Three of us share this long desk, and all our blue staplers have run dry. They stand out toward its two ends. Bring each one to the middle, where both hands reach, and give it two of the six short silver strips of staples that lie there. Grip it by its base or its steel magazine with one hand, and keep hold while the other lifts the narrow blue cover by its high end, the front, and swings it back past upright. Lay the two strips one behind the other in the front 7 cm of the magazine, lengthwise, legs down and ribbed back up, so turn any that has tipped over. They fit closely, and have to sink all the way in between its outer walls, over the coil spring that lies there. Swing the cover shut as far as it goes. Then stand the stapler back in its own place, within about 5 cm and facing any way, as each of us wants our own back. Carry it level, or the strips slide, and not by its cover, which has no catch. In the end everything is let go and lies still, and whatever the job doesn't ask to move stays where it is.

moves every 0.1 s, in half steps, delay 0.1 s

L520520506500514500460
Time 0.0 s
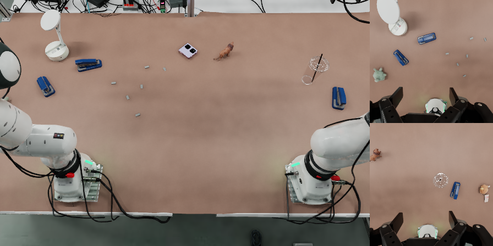C565 R646663446502599489600498500090e638615339 L371663447498599487600502495089e373613339

L540542511502530500460
L542544511502530500460
L552554513502536500460
L556558513502542500474
L544546509504536500483
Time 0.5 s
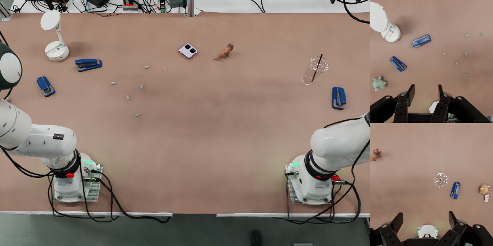C565 R646663446502599489600498500090e638615339 L378670449497599488598501480043e374613339

L546552509504538500495
L550556511504542502500
L540544509504534502500
L544550509502538502500
L548554513504542502500
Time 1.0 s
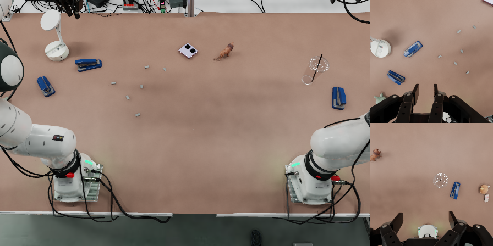C565 R646663446502599489600498500090e638615339 L388680452496599490591500459033e376613340

L536544511504536502500
L542550513504538502500
L546554513504542502500
L538544511502536502500
L542550513502538502500
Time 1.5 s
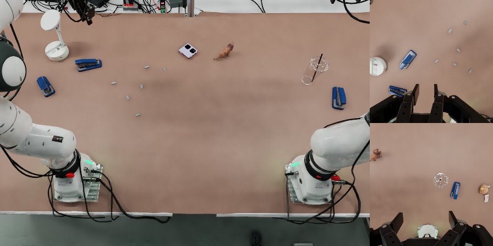C565 R646663446502599489600498500090e638615339 L397689454495600492579499439033e377613341

L548554517504542502500
L538544515504536502500
L542550513504538502500
L546554515504544502500
L536544513504536504500
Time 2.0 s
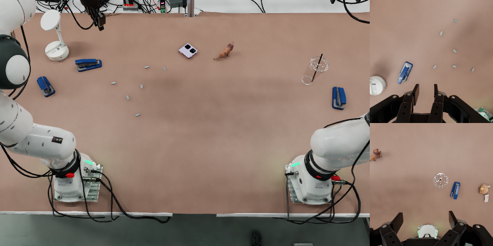C565 R646663446502599489600498500090e638615339 L406699457495600495564499423033e379614344

L542550513504538504500
L548554517504542502500
L538542515504536502500
L542548515502540502500
L548554517502544502500
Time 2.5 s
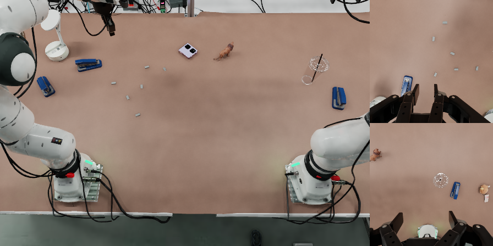C565 R646663446502599489600498500090e638615339 L416708459495600497545499410033e381616349

L538544515504536502500
L544550517504538502500
L548554519504542502500
L538542515502536502500
L544548517502540502500
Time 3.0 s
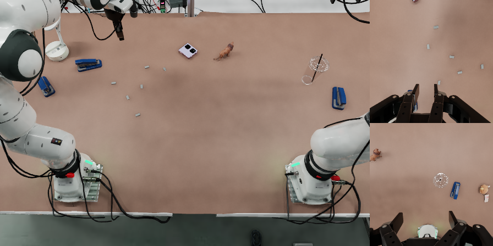C565 R646663446502599489600498500090e638615339 L425718461496600498523499403033e383618354

L550552521504544502500
L542540521504536502500
L548546523502538502500
L554550527502544502500
L544538527502536502500
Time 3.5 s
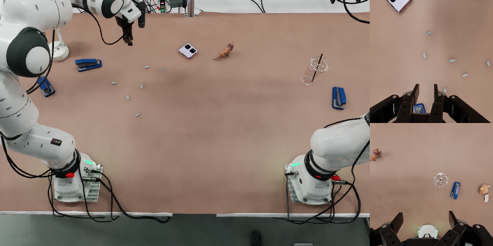C565 R646663446502599489600498500090e638615339 L433728462497600499500499400033e386621360

L552546529502538500500
L556550531502542500500
L548540527502536500500
L552546527502540500500
L558550529502544500500
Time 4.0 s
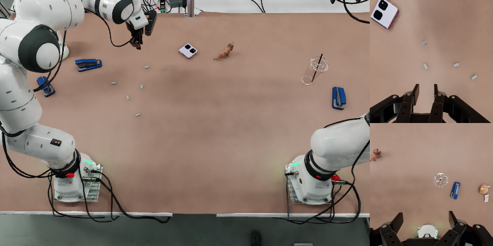C565 R646663446502599489600498500090e638615339 L443737465498600499477499403033e389626367

L548540527502536500500
L554546529502538500500
L558552531502542500500
L550544527502536500500
L550556527502534500500
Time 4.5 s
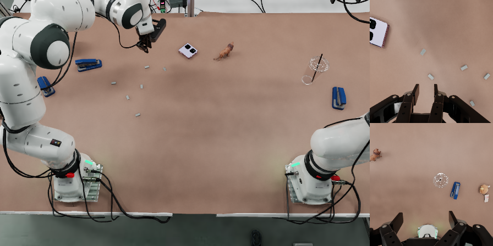C565 R646663446502599489600498500090e638615339 L452746467499600499455499411033e393632374

L548564527502534500500
L548568527502534498500
L538550523502526498500
L526546522502518500500
L516538518502512500500
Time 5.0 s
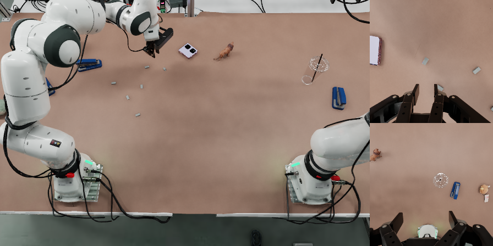C565 R646663446502599489600498500090e638615339 L459758469500600499441499419033e396639381

L510536516502508500500
L508532514504508500500
L508528512504506502500
L506522512504506502500
L506518512502506502500
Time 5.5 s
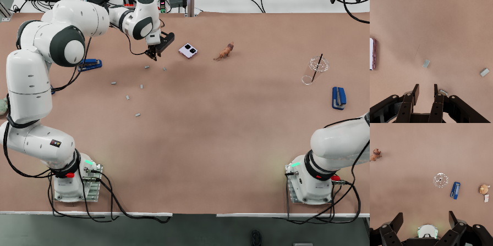C565 R646663446502599489600498500090e638615339 L460765470501600499439499421033e397643384

L506516512502506502500
L506516514504506502500
L506518514504506502500
L506512512504506500500
L506508512
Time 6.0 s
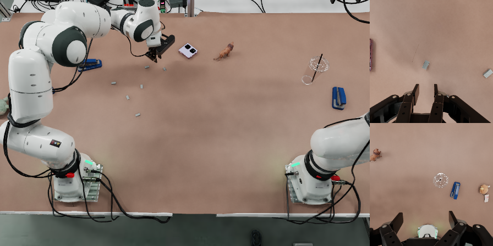C565 R646663446502599489600498500090e638615339 L460769470500600498438499421033e397645385

L504502512
L504498512
L504498512
L504498512
L504500510
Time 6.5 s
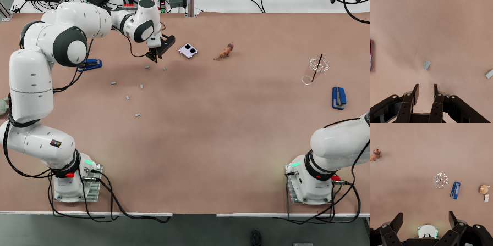C565 R646663446502599489600498500090e638615339 L460769470501600499437500422033e398646386

L504500506
L504502502
hold
hold
hold
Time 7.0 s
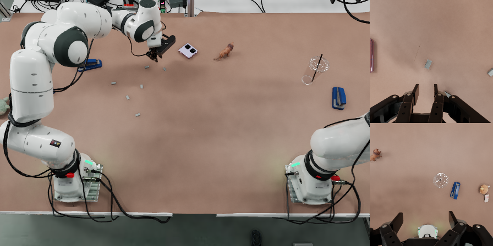C565 R646663446502599489600498500090e638615339 L461770471500600500436500423033e398646386

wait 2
L502498496508504512500
L506498492518510522500
L510498486526514530500
L512496482530514534500
L508494478532514534500
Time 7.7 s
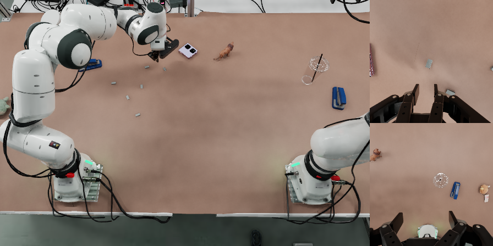C565 R646663446502599489600498500090e638615339 L463770472490599509430500428033e402647384

L500490478534514532500
L494488478536514531500
L488484478536514529500
L486482478536514527500
L488480478538514525500
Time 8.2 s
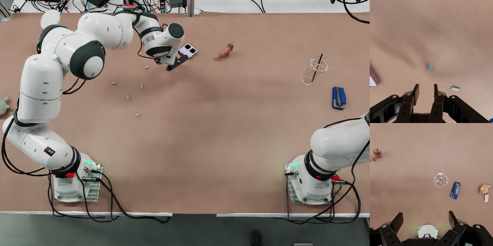C565 R646663446502599489600498500090e638615339 L467771470473590534421499439033e413647378

L488478478538514525500
L488478476538514523500
L488480476538514523500
L486480478540512523500
L484494480538510521500
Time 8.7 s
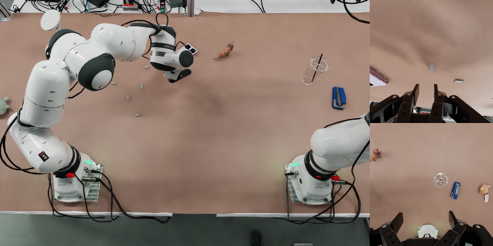C565 R646663446502599489600498500090e638615339 L470771467466573559413500450033e422647370

L484508484532508518500
L482516490526504512500
L478520496516500508500
L476516502510498504500
L476510506506496500500
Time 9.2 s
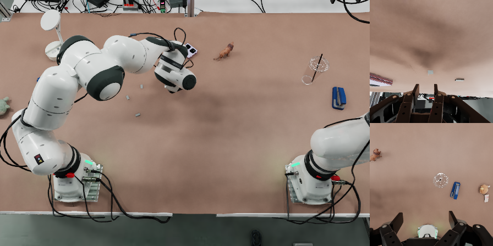C565 R646663446502599489600498500090e638615339 L471774464464559572410499456033e428649365

L480504508506496500500
L484504508506496498500
L488508506504496498500
L488508506504496498500
L490504508504496498500
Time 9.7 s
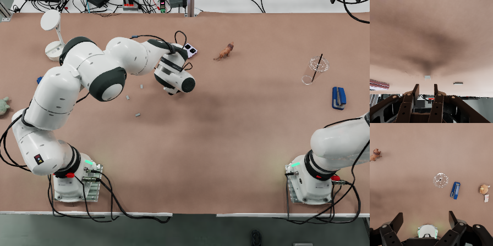C565 R646663446502599489600498500090e638615339 L470777464463558573410498456033e429651366

L490500508504496498500
L490496508504496498500
L490494508504496498500
L490492508504496498500
L490494506
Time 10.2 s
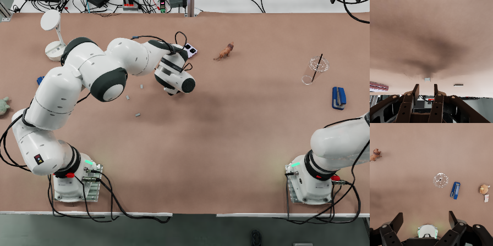C565 R646663446502599489600498500090e638615339 L469778464463558572410498456033e430652366

L494494502
L498496498
L500498496
L500500496
hold
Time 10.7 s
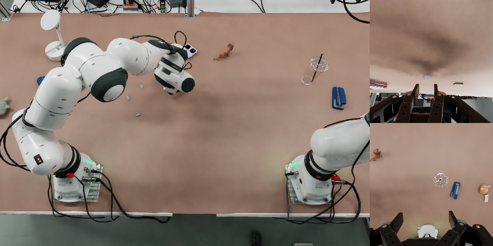C565 R646663446502599489600498500090e638615339 L469777465463557573411500455033e430652366

L496500498
L496500498
L496500498
L496500498
L496500498
L496500498
L498500498
L498500498
hold
L500502498
L500506498
L500510498
L500512498
L502514500
L502516500
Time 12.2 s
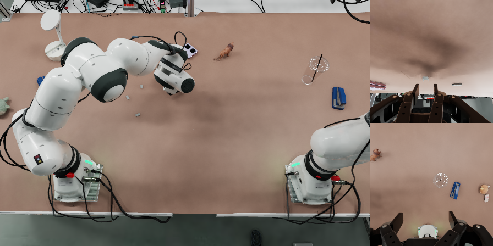C565 R646663446502599489600498500090e638615339 L468778465462557573411499455033e430652365

L504518502
L504520502
L506520502
L508520504
L508518506
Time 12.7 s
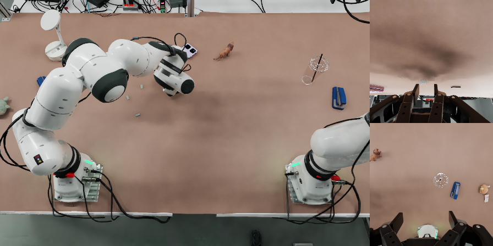C565 R646663446502599489600498500090e638615339 L467780464462557572411499454033e430653366

L510518506
L512518508
L512518508
L512518510
L514520510
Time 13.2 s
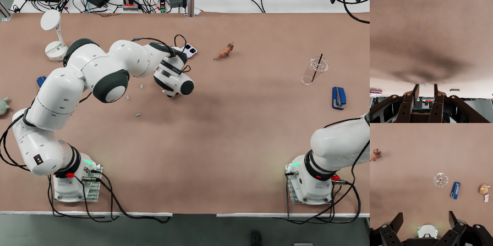C565 R646663446502599489600498500090e638615339 L467781463462558572411499454033e431654366

L514524510
L500500500500500500500
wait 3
L500500500500500500468
L500500500500500500468
L500500500500500500468
L500502500500500500483
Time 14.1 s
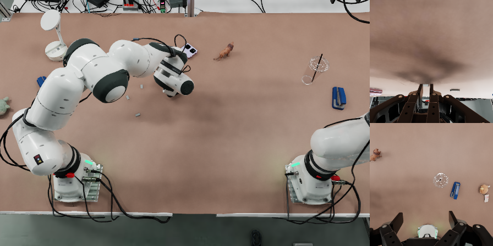C565 R646663446502599489600498500090e638615339 L467781463462558572411499454014e431653366

L500500500500500500490
L500500500500500500490
L500500500500500500490
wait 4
L500482500
L500462500
L500442498494498498490
L500426496488494494490
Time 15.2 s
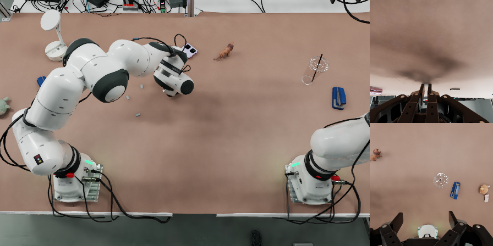C565 R646663446502599489600498500090e638615339 L467780464462558572411499454011e430652366

L498434490476488488490
L494450486464482483490
L496470484456480479490
L500484484454480475490
L504490486454480471490
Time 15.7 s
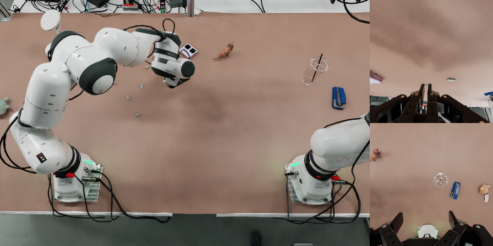C565 R646663446502599489600498500090e638615339 L467770463461571559416499445011e422645368

L512492488456480469490
L518492490458480467490
L522492492459480465490
L524490494461480463490
L524490494463480461490
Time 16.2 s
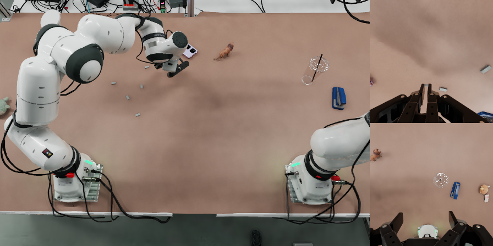C565 R646663446502599489600498500090e638615339 L466769461470590532425498433010e413642373

L524488496463480461490
L524488496463480459490
L524490496465482456490
L524492496465484454490
L526494496465488454490
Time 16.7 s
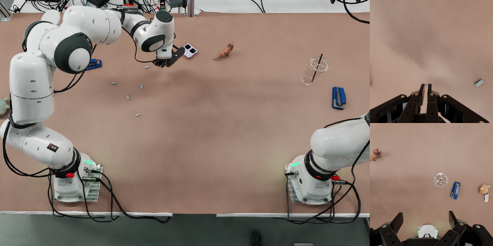C565 R646663446502599489600498500090e638615339 L467767459489599507435498424010e403641379

L526498498467490452490
L526506498467494450490
L526514498465496450490
L526518498465498450490
L528518500465500448490
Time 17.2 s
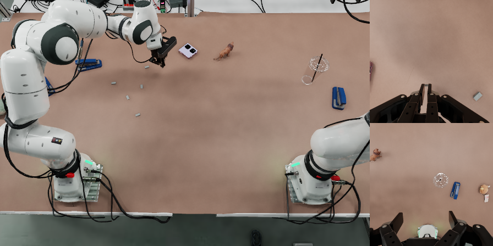C565 R646663446502599489600498500090e638615339 L468766457516598486440499420010e392642385

L532514502463500449490
L534512506463500447490
L536510509463498447490
L536510511465498444490
L536510511465496444490
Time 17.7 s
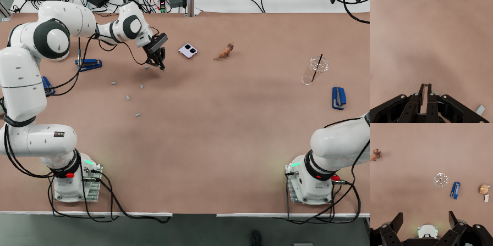C565 R646663446502599489600498500090e638615339 L468769454540585466439497421010e381651393

L536510511465496444490
L534508514465496444490
L534508516465496444490
L534510518463494443490
L534514518463494443490
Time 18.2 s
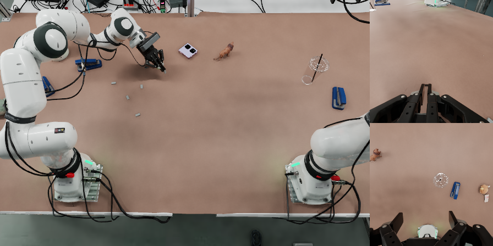C565 R646663446502599489600498500090e638615339 L469770453560561449437497422010e373666401

L532520520473492454490
L530524524484492466490
L528520522492492478490
L526512518496494484490
L522510516498496486490
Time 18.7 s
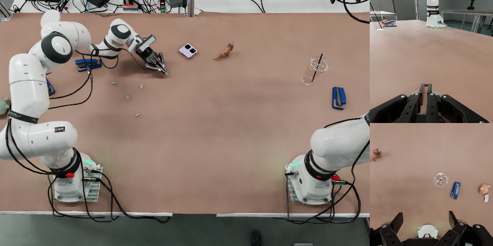C565 R646663446502599489600498500090e638615339 L471775453570542443438497422010e369683405

L520514514498496488490
L520514512498496488490
L520514510498496490490
L520512510500496490490
L520510510500496490490
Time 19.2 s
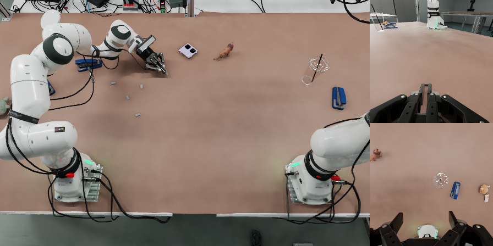C565 R646663446502599489600498500090e638615339 L471776454571540443438497421010e370685405

L518508510500496490490
L518508510500496492490
L516508508498496492490
L512508506
L504506504
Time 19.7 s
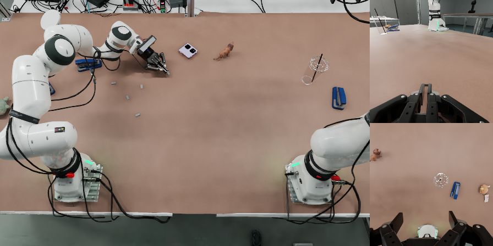C565 R646663446502599489600498500090e638615339 L473776455574538444439500421010e370687405

L498504502
L496500502
L496496500
L498496498
L498498496
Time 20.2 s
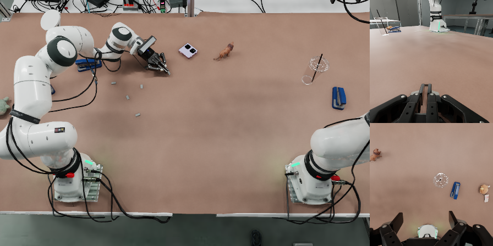C565 R646663446502599489600498500090e638615339 L474777455574536444440500420010e371689405

L498498496
L498504494502502504490
L498510494
L496514494
L496518496
L496514498
L498512500
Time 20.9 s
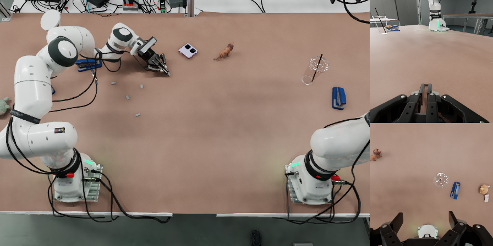C565 R646663446502599489600498500090e638615339 L474778455574537443439499421010e372689405

L498510500
L500508502
L500508502502500502522
L500506502502500502522
L500506502502500502522
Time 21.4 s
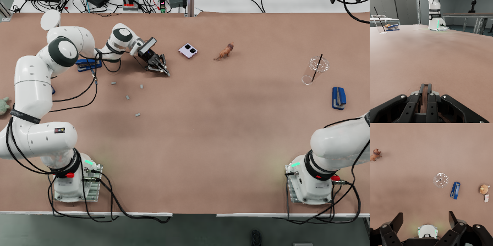C565 R646663446502599489600498500090e638615339 L474779454573537443439499421015e372689405

L500506502502500502512
L500506502
L498506500
L498504500
L498504500
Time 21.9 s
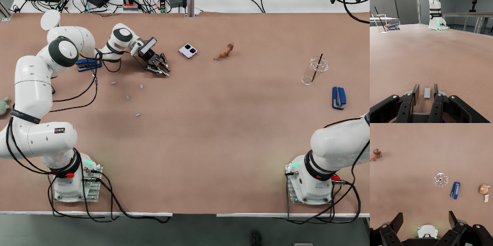C565 R646663446502599489600498500090e638615339 L474779455573538444439499420032e372689405

L498504498
hold
hold
L498500500
L496498502
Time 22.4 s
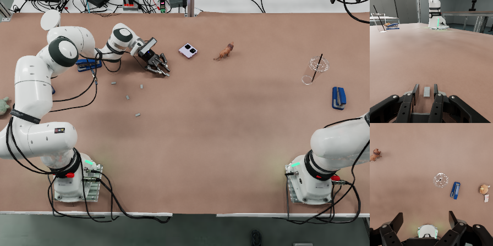C565 R646663446502599489600498500090e638615339 L473780455573539444439500421032e372689405

L490494508
L486492512
L480484516
L476478516
L474456512
L476436508
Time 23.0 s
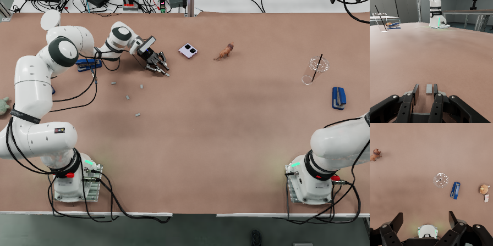C565 R646663446502599489600498500090e638615339 L472779457573539445440501420032e372688405

L478426504502498508500
L482418500508496518500
L488434492514494530500
L490454482521494538500
L488472474523494546500
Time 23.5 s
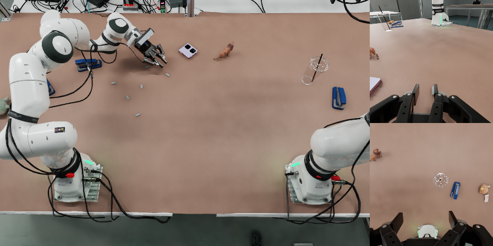C565 R646663446502599489600498500090e638615339 L470770462572548449441503419032e371679404

L484484470525492548500
L480492472525492550500
L476496474525490552500
L474494478525490552500
L474492480525488552500
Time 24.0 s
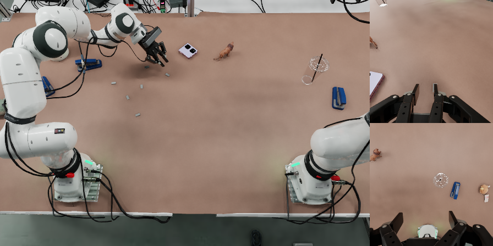C565 R646663446502599489600498500090e638615339 L471767461557573463444503418032e376660398

L474490482525488552500
L472490484527488552500
L472490486527486550500
L472488488525486550500
L472488490525486548500
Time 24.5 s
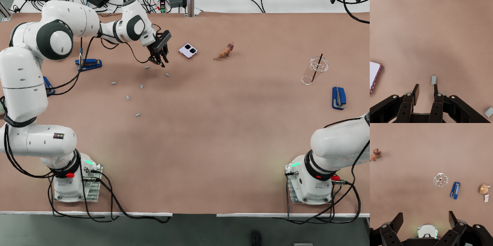C565 R646663446502599489600498500090e638615339 L471767460533592480447501415032e387647390

L474486492525486548500
L474486494525484548500
L476486494525484548500
L476486494516486534500
L476488494508490520500
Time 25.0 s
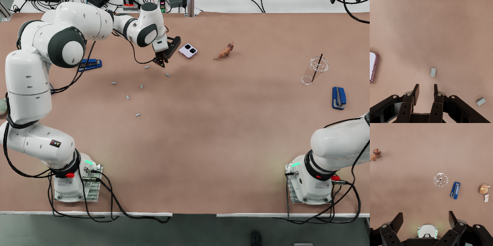C565 R646663446502599489600498500090e638615339 L471767460506600498450501413032e398642382

L472488496502492510500
L466490500500492506500
L468492500500492506500
L472490496498492506500
L478490492498494504500
